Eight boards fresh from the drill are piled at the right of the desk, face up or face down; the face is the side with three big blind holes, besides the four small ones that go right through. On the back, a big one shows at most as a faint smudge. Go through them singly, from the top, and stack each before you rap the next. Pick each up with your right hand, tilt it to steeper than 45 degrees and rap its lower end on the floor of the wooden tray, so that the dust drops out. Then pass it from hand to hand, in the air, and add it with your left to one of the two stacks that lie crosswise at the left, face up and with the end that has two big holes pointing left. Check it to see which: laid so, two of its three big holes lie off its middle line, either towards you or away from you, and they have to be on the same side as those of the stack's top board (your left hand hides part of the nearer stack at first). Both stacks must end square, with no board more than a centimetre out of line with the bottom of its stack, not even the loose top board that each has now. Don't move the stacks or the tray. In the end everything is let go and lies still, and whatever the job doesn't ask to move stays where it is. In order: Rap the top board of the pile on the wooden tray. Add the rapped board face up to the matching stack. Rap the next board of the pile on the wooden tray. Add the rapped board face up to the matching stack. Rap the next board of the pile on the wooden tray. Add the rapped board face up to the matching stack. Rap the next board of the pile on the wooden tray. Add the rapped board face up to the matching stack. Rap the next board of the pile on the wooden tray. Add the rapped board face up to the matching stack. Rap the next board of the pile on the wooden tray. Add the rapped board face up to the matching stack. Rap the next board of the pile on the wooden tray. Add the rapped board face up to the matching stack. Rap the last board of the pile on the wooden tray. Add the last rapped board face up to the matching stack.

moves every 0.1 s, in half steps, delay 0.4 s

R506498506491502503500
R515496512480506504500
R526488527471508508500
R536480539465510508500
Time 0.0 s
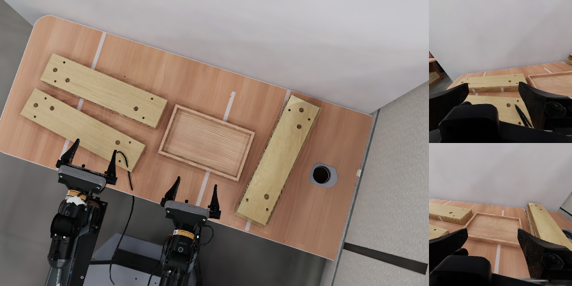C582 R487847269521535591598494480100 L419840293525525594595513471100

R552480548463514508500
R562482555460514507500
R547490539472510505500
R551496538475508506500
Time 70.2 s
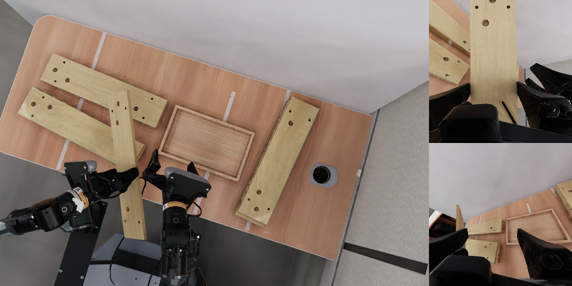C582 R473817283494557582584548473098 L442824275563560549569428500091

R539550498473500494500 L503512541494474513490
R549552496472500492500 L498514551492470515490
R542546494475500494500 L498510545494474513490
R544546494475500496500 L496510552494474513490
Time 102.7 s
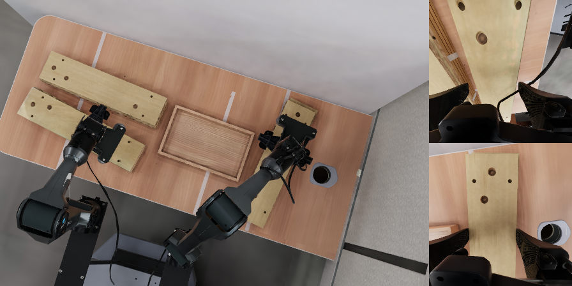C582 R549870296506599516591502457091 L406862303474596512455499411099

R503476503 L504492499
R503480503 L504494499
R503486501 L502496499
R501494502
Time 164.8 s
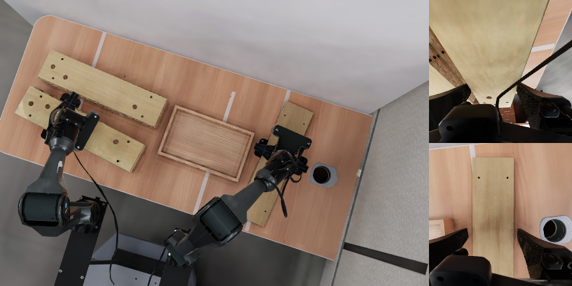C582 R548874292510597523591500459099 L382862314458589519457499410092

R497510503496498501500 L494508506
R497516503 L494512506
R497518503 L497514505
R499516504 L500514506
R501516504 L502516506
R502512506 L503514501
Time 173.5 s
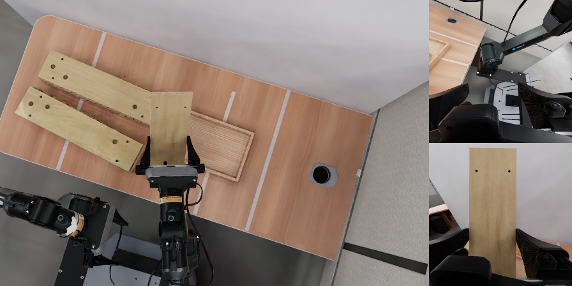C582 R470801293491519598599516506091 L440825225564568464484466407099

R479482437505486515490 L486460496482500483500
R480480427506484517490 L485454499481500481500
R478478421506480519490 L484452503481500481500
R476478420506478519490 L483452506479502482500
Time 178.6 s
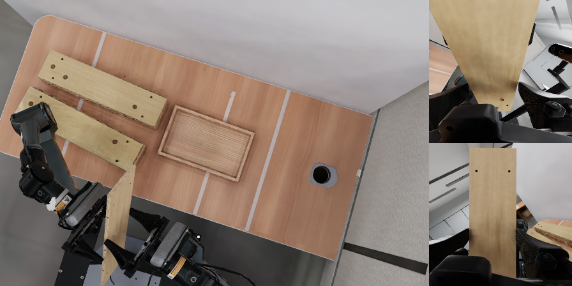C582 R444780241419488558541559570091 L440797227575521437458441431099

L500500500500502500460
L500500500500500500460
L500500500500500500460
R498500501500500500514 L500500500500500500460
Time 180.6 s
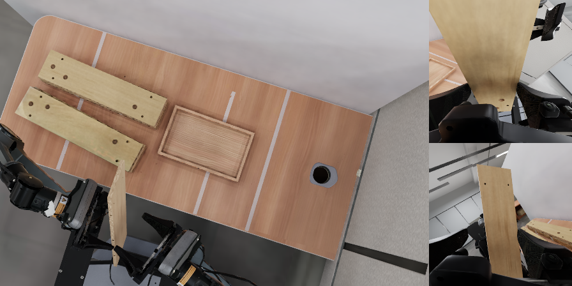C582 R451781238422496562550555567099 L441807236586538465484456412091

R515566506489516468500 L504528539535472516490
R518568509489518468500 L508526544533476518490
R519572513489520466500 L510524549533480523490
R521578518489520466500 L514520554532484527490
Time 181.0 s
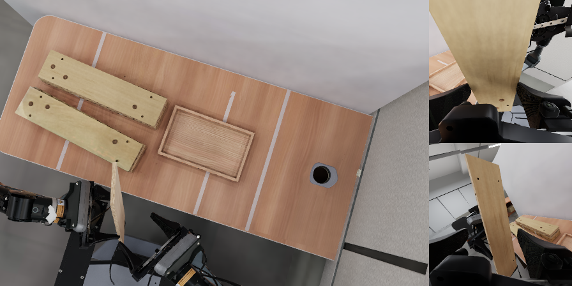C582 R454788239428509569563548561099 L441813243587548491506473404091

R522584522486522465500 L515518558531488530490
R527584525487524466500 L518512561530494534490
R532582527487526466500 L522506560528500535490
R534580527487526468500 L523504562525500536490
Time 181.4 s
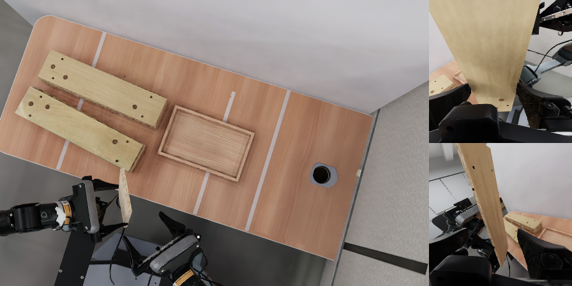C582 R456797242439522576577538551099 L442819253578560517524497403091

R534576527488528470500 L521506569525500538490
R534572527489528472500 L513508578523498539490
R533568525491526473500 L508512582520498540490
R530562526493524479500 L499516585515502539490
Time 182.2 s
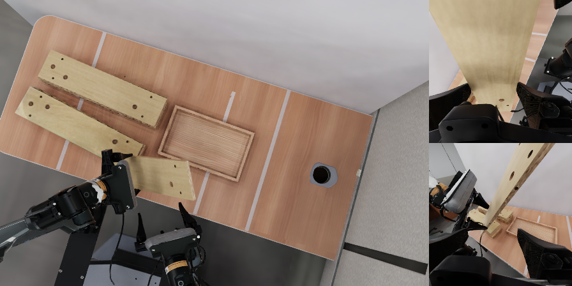C582 R465815251470540586595518525099 L446828274544582535517531406091

R516538518497512492500 L481508570504502524490
R516538518497514492500 L475510571502504525490
R519540519497514492500 L470512575501506527490
R519540519498514494500 L466512576501506527490
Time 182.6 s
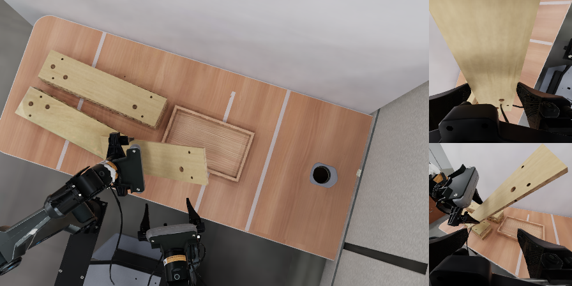C582 R469820255483542589598510514099 L444833285527589536508535407091

R518540517498512494500 L462514576500508525490
R520540516500512494500 L457514575498508526490
R520540516500512494500 L454514576498508526490
R513532513499508496500 L468506555499506517490
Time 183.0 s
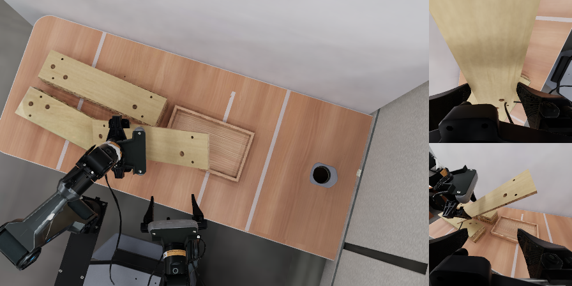C582 R472824259492541591600506506099 L439837296512593534499534406091

R514532510499508496500 L465506554499506515490
R515534512499508498500 L458508558497506518490
R519540513499510496500 L451512569496508520490
R516534510499508496500 L461508553499506515490
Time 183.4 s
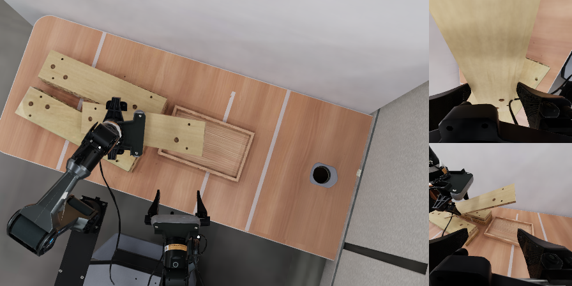C582 R475828262500540592600503499099 L432842308499595530490530405091

R516534510499508496500 L458508552497506516490
R516536510499508496500 L453510556496508518490
R521542512499510496500 L443514563494508521490
R513534508497508499500 L456506546497506516490
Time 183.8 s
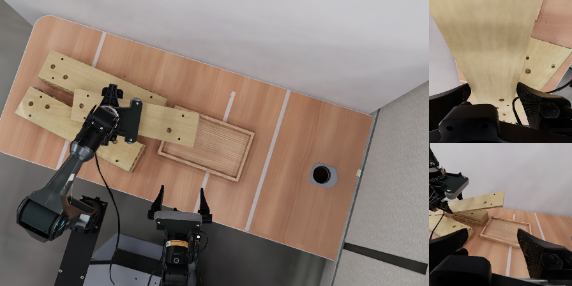C582 R478831264505538592600502494099 L425846316490596526483524405091

R513536508497506499500 L454506545497506516490
R515538508497506497500 L449510550495508516490
R518544509497508497500 L444512554494508519490
R519544506495508497500 L441514551491508518490
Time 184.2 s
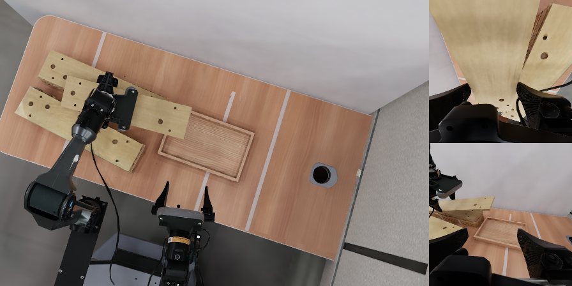C582 R481835267510536593599499489099 L418850325481596522476518405091

R516542505495508497500 L449510542492506515490
R514538504495506497500 L454506534494506513490
R511534503495506497500 L462504525496504512490
R508528499496504499500 L472498518497502509490
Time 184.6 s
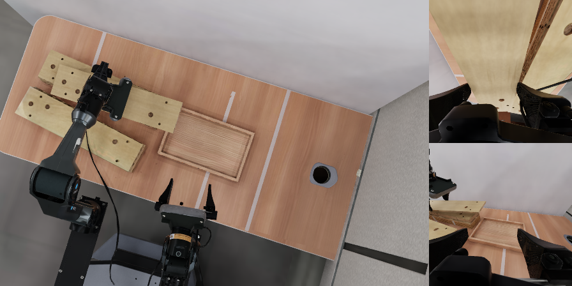C582 R483838268514534593599498486099 L411854333474595519470511405091

R506528498 L477496512496500508490
R503528497494502500500 L478496509497500505490
R503528497494502500500 L478496509497500505490
R505528496494502500500 L477496508496500506490
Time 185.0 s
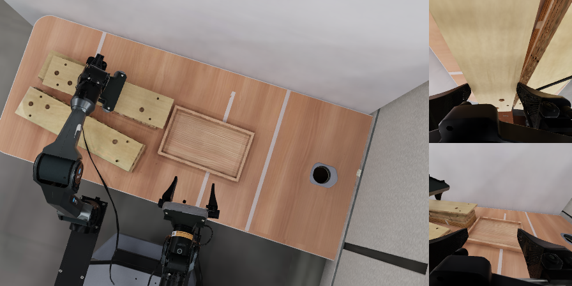C582 R485841269518533593598496482099 L404857338468593516466504406091

R505528496 L479494507496500506490
R505528496 L481494506496498506490
R505526496496502501500 L480494502496498506490
R503524497 L483492499
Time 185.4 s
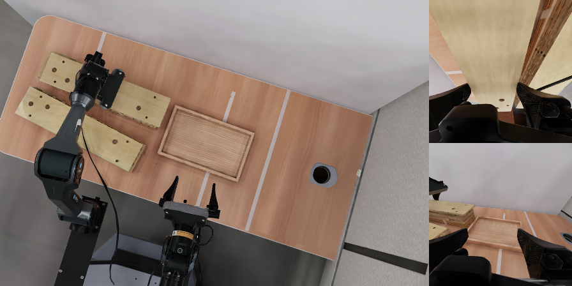C582 R486843270519532593598495482099 L402859340466593515464502407091

R501520496 L486488496
R499520496 L490486495
R499518496 L491486492
R499516496 L491486492
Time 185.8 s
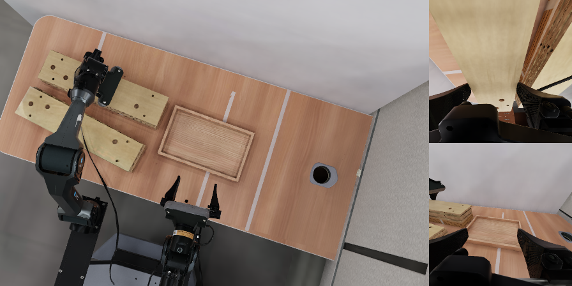C582 R487844270521532592598495480099 L400860342465593513463500407091

R499512498 L491486492
R499508498 L492486494
R499506498 L495488497
R499504498 L498490501
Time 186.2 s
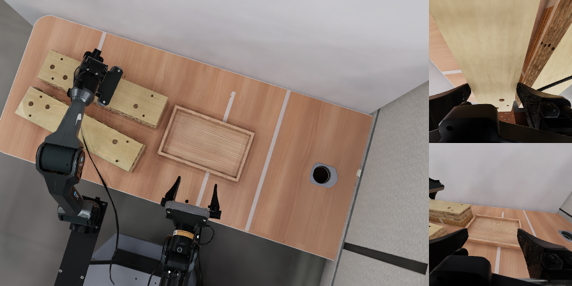C582 R487845269521533592598495480099 L400860342465593513463499407091

L500494500
hold
hold
hold
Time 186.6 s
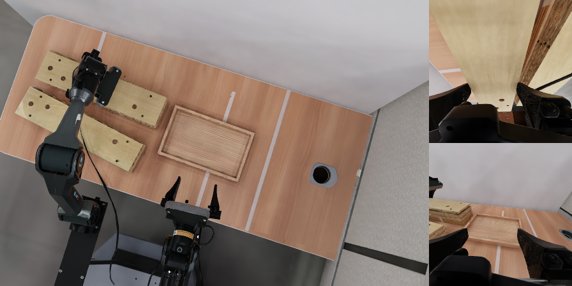C582 R487846269520534592598495480099 L399859342464592512464498407091

hold
L500506506502502499490
L500510513501504497490
L500514513
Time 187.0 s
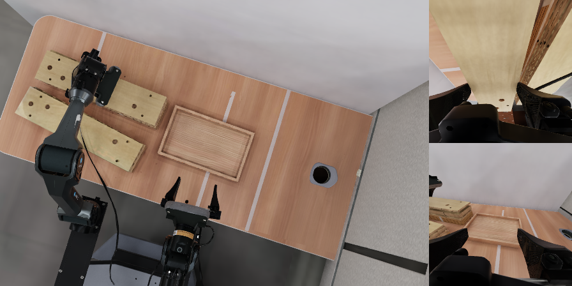C582 R487847269520534592598495480099 L399859342464592512464498407091

L499518511
L503520508
L504522505
L503524503
L503528501
L502524499
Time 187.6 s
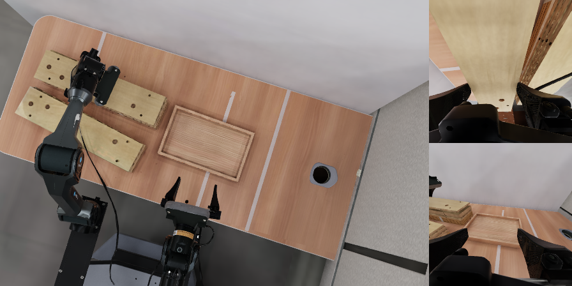C582 R487847269520534592598495480099 L398859342464592513464499407091

L502520499
L501516497
L502516499
L502516499498500501514
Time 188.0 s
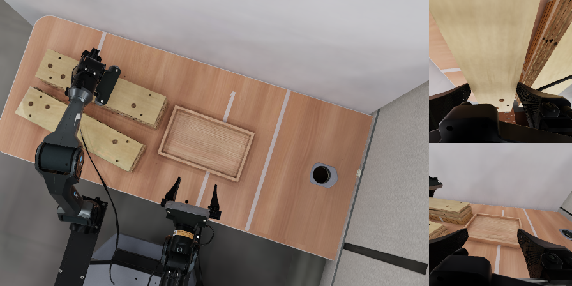C582 R487847269520534592598495480099 L398861343464592514463499407091

L502514499498500501509
L501512497498500501508
L501510497
L501502496
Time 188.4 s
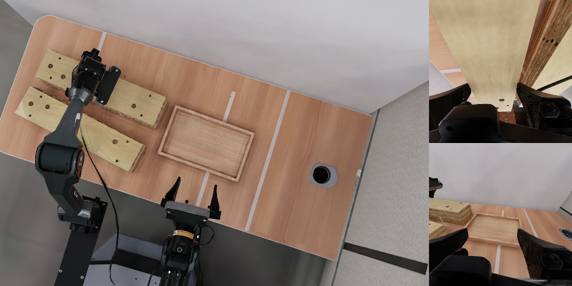C582 R487847269520534592598495480099 L398861343464592514463499407091

L499492498
L499466498
L502444499
L502416499507500496500
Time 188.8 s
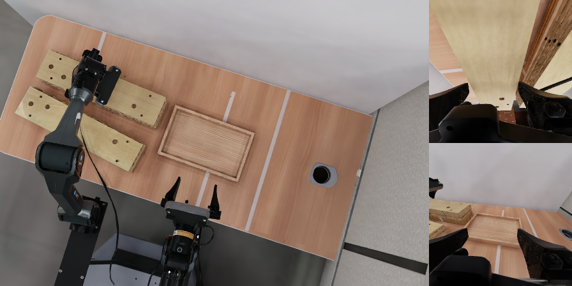C582 R487847269520534592598495480099 L398862343464592514463499407099

L503398497516500492500
L503422497515500493500
L503454497509500495500
L503482497
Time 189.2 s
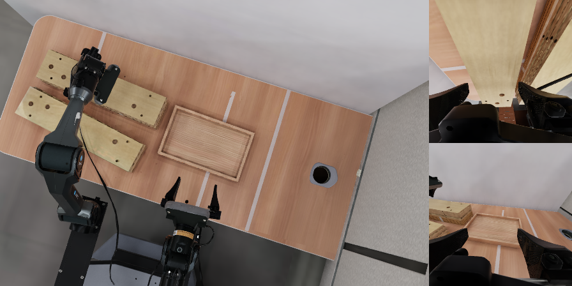C582 R487847269520534592598495480099 L398858344463592514463499407099

L503490497
L503490497
L503490497
L503490497
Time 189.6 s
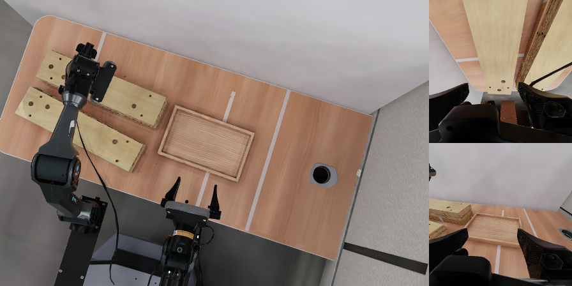C582 R487847269520534592598495480099 L398848344465592520463506408099

L501492497
L500496500
hold
hold
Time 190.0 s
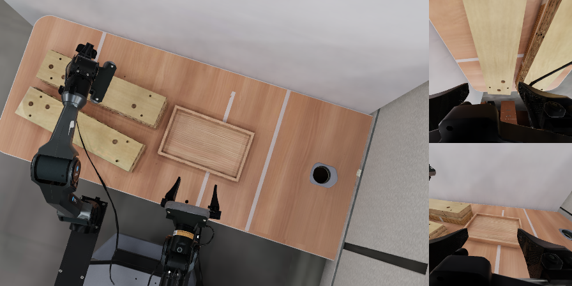C582 R487847269520534592598495480099 L398847344466592520463507408099

hold
hold
hold
hold
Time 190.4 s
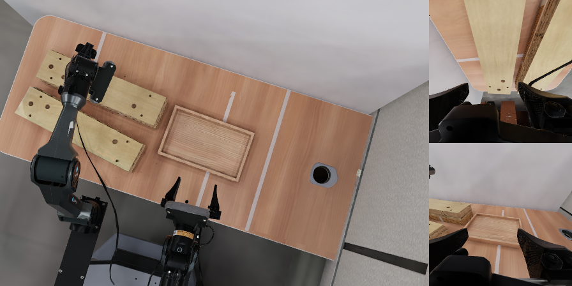C582 R487847269520534592598495480099 L398847344466592520463507407099

hold
hold
hold
hold
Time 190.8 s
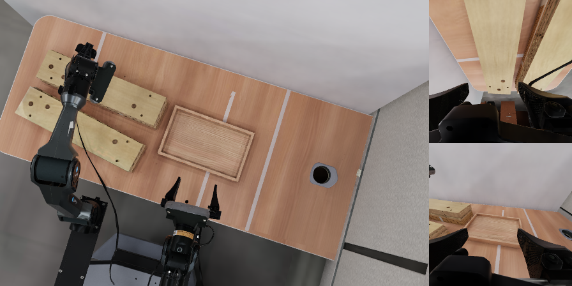C582 R487847269520534592598495480099 L398847344466592520463507407099

hold
hold
hold
hold
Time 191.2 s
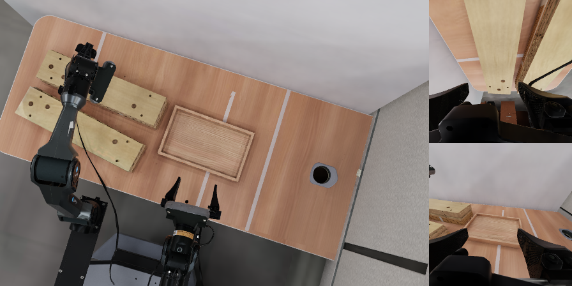C582 R487847269520534592598495480099 L398847344466592520463507407099

done
